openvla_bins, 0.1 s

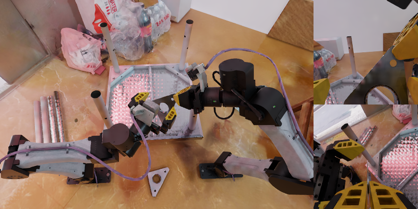R 65 -24 552, -86 -2 51, 47 -43 77, 2. L 7 -6 573, 54 -76 35, 84 49 -23, 94. Camera 900, 0 -51 -86

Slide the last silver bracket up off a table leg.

128 128 128 128 128 129 0 128 128 128 129 129 128 255
